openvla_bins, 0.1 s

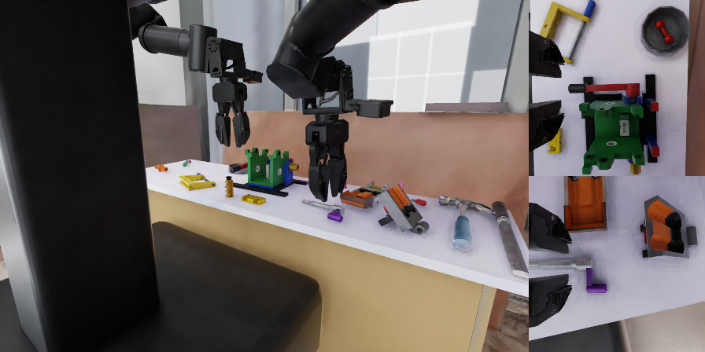R 146 40 611, 10 96 25, -74 24 -63, 28. L -89 -95 774, 4 97 25, 82 11 -56, 30. Camera 231, 0 -97 -25

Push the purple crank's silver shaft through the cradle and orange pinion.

128 131 129 128 128 128 87 128 128 128 128 128 128 97
